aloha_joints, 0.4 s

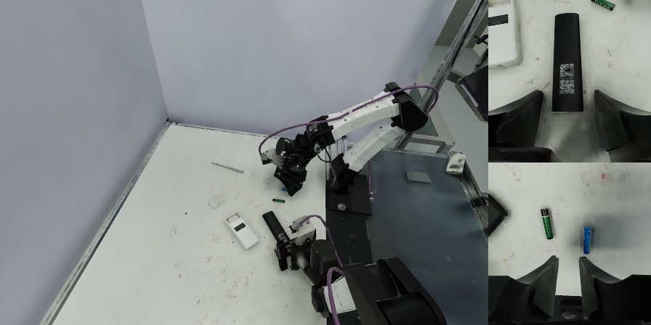R joints 15 62 33 -43 1 22, 180 -245 45, 32 7 -94, -10 -99 -11, 26. L joints -69 103 22 58 -13 -6, 171 -41 19, 53 -76 -38, -82 -57 1, 71. Camera 234 381 826, 12 -67 -73, -98 -19 1
[-1.206, 1.797, 0.389, 1.005, -0.225, -0.111, 0.79, 0.259, 1.079, 0.583, -0.745, 0.018, 0.381, 0.29]

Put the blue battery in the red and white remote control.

[-1.130, 1.619, 0.474, 0.755, -0.206, -0.100, 0.80, 0.218, 1.070, 0.535, -0.592, 0.085, 0.233, 0.30]
